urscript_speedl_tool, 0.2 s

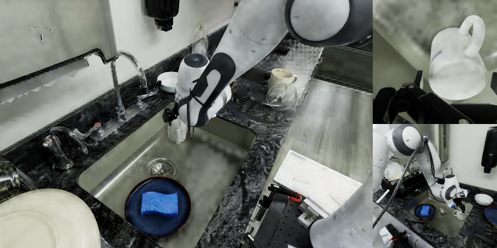R 3 591 701, -12 94 32, -92 1 -39, 87. Camera 693, 3 65 76, 100 -5 0

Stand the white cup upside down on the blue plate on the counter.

speedl(in_tool([0.000, 0.001, 0.033, 0.00, 0.00, 0.00]), a=5)
rq_move(0)
